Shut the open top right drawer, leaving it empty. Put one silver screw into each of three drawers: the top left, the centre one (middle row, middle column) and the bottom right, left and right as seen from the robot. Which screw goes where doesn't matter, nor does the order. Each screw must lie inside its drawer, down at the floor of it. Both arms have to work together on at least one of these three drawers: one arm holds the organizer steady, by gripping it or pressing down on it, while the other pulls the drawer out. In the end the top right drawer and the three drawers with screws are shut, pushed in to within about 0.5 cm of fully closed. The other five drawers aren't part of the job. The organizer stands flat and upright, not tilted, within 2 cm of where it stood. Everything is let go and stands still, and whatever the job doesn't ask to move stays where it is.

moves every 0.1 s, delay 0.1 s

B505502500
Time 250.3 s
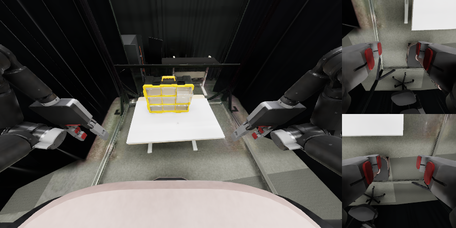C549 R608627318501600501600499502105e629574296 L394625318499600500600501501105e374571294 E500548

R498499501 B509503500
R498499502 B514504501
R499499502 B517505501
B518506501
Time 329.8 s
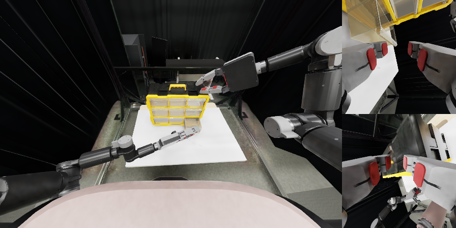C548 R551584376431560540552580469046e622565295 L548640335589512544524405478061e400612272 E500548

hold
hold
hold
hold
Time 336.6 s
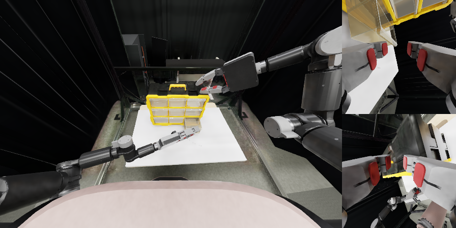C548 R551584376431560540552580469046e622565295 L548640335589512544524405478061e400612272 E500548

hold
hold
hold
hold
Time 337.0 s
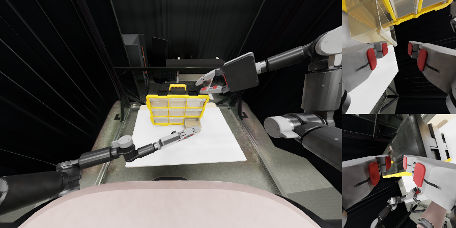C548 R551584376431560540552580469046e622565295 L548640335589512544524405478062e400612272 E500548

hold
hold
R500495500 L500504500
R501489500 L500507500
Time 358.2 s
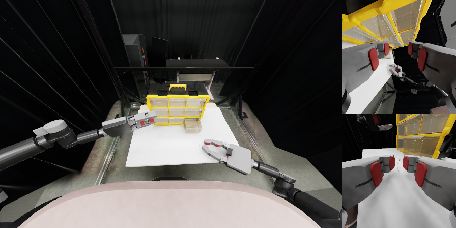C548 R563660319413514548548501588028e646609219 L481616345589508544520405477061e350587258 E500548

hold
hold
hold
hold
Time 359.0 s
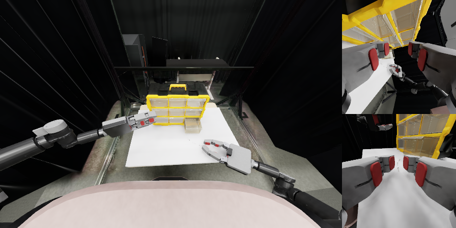C548 R563660319413514548548501588028e646609219 L481616345589508544520405477061e350587258 E500548

hold
hold
hold
hold
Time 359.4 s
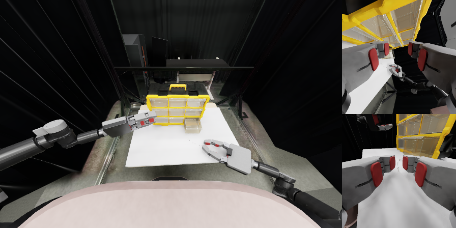C548 R563660319413514548548501588028e646609219 L481616345589508544520405477061e350587258 E500548

hold
hold
hold
hold
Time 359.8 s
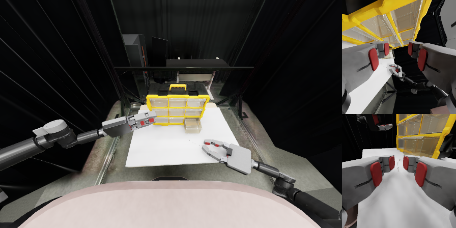C548 R563660319413514548548501588029e646609219 L481616345589508544520405477061e350587258 E500548

hold
hold
hold
hold
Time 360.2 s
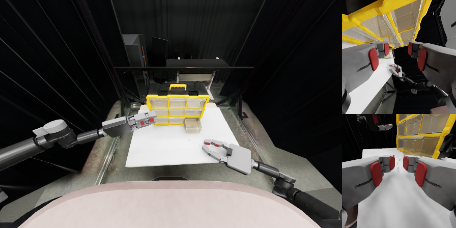C548 R563660319413514548548501588028e646609219 L481616345589508544520405477061e350587258 E500548

hold
hold
hold
hold
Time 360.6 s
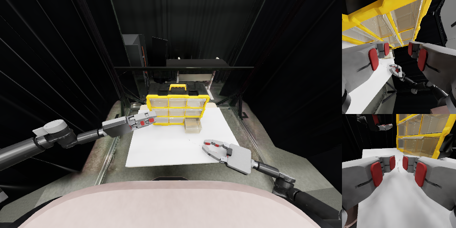C548 R563660319413514548548501588028e646609219 L481616345589508544520405477061e350587258 E500548

hold
hold
hold
hold
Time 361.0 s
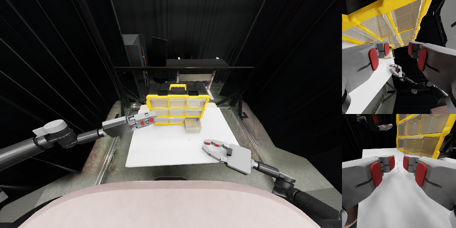C548 R563660319413514548548501588028e646609219 L481616345589508544520405477061e350587258 E500548

hold
hold
hold
hold
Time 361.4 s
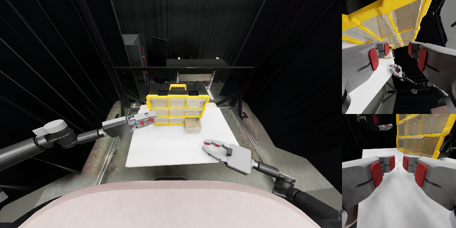C548 R563660319413514548548501588028e646609219 L481616345589508544520405477061e350587258 E500548

hold
hold
R497502501
R495503502
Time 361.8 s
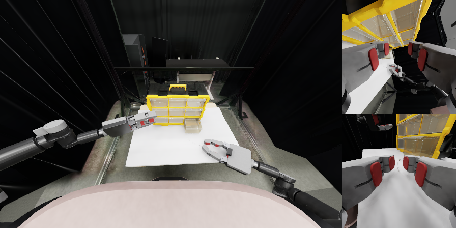C548 R563660319413514548548501588029e646609219 L481616345589508544520405477061e350587258 E500548

R494503503
R495503503
R495503502
R496502502
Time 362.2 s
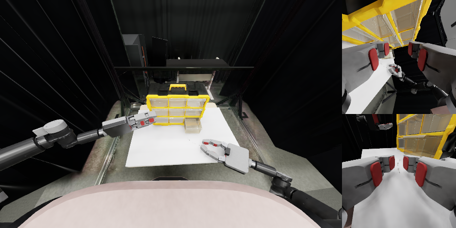C548 R560660319413514548548501588028e645610220 L481616345589508544520405477061e350587258 E500548

R496502502
R497502502
R497502501
R497502501
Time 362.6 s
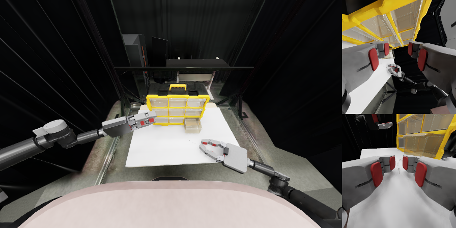C548 R559661320413514548548502588028e644611221 L481616345589508544520405477061e350587258 E500548

R497501501
R498501501
R498501501
R498501501
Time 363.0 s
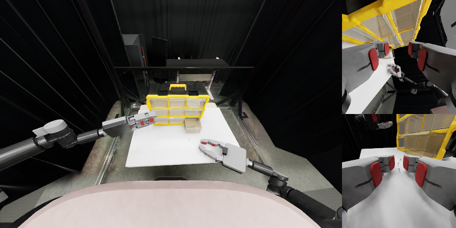C548 R558662321413514548548502588028e643612221 L481616345589508544520405477061e350587258 E500548

R498502501
R499501501
R499501501
R499502501
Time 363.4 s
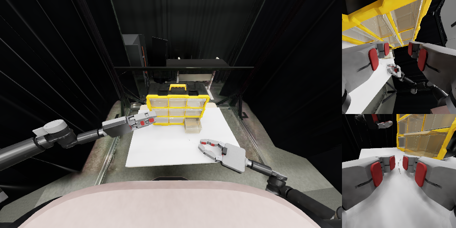C548 R557662321413514548548502588028e643612221 L481616345589508544520405477061e350587258 E500548

R499503501
R500503500
R500502500
R499502501
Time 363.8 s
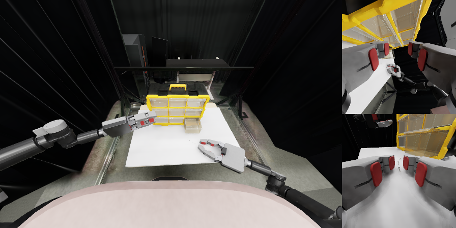C548 R557663321413514548548502588029e643612222 L481616345589508544520405477061e350587258 E500548

hold
hold
hold
hold
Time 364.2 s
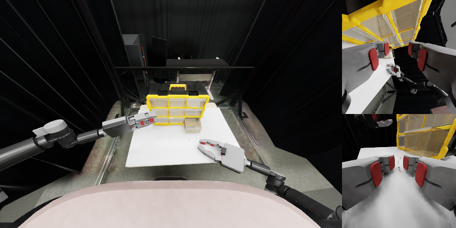C548 R557664321413514548548502588028e642612222 L481616345589508544520405477061e350587258 E500548

hold
hold
hold
hold
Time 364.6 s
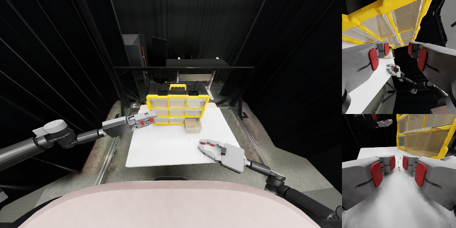C548 R557664321413514548548501588028e642612222 L481616345589508544520405477061e350587258 E500548

hold
hold
hold
hold
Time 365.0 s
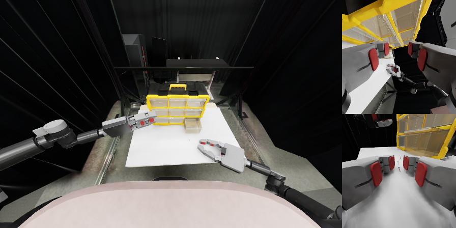C548 R557664321413514548548501588029e642612222 L481616345589508544520405477061e350587258 E500548

hold
hold
hold
hold
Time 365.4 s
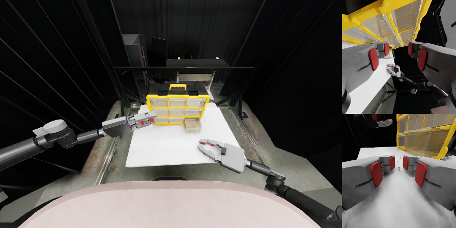C548 R557664321413514548548501588028e642612222 L481616345589508544520405477061e350587258 E500548

hold
hold
hold
hold
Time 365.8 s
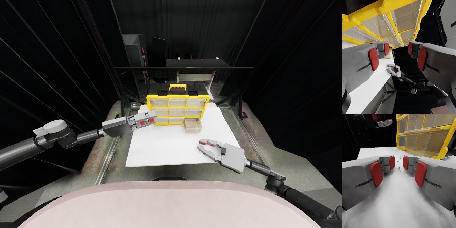C548 R557664321413514548548501588029e642612222 L481616345589508544520405477061e350587258 E500548

hold
hold
hold
hold
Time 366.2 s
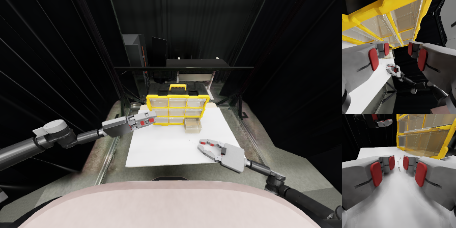C548 R557664321413514548548501588027e642612222 L481616345589508544520405477061e350587258 E500548

hold
hold
hold
hold
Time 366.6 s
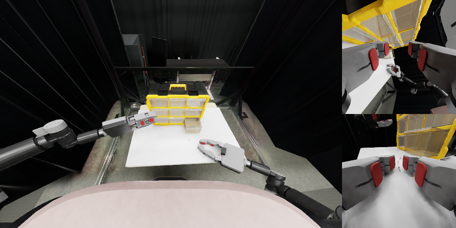C548 R557664321413514548548501588028e642612222 L481616345589508544520405477061e350587258 E500548

hold
hold
hold
hold
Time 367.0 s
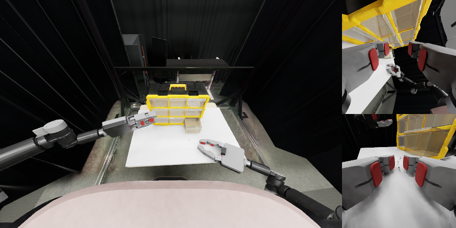C548 R557664321413514548548501588029e642612222 L481616345589508544520405477061e350587258 E500548

hold
hold
hold
hold
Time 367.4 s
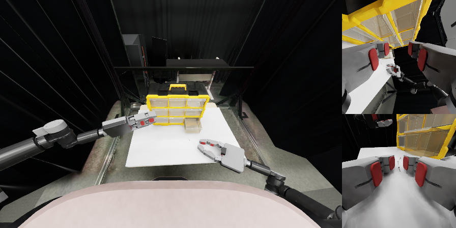C548 R557664321413514548548501588028e642612222 L481616345589508544520405477061e350587258 E500548

hold
hold
hold
hold
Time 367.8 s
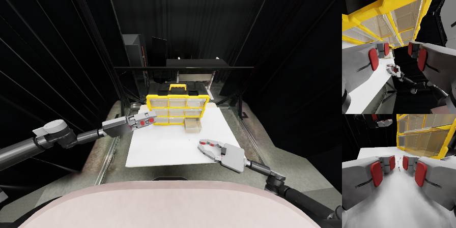C548 R557664321413514548548501588028e642612222 L481616345589508544520405477061e350587258 E500548

hold
hold
hold
hold
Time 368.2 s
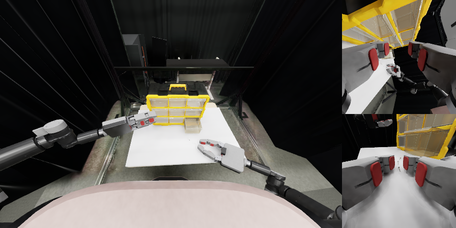C548 R557664321413514548548501588029e642612222 L481616345589508544520405477061e350587258 E500548

hold
hold
hold
hold
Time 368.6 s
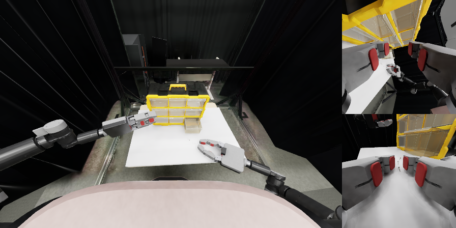C548 R557664321413514548548501588028e642612222 L481616345589508544520405477061e350587258 E500548

hold
hold
hold
hold
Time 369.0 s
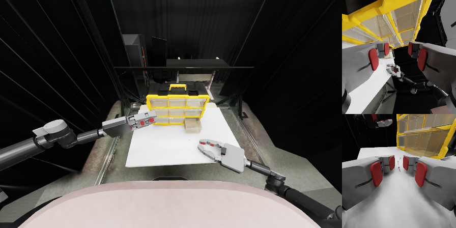C548 R557664321413514548548501588029e642612222 L481616345589508544520405477061e350587258 E500548

hold
hold
hold
hold
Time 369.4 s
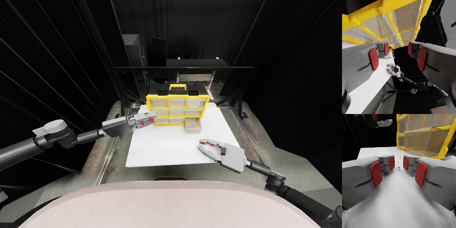C548 R557664321413514548548501588027e642612222 L481616345589508544520405477061e350587258 E500548

hold
hold
hold
hold
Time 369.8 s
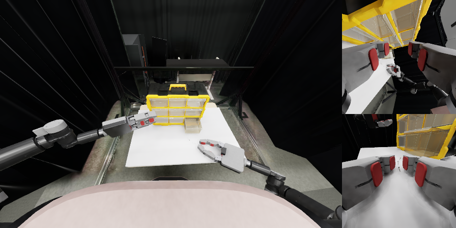C548 R557664321413514548548501588028e642613222 L481616345589508544520405477061e350587258 E500548

hold
R499501500500500500495
R499502500
R498502501500500500506
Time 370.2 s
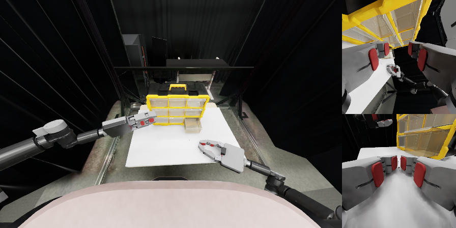C548 R557664321413514548548501588021e642613222 L481616345589508544520405477061e350587258 E500548

R498502501
hold
R500502500
R500502500
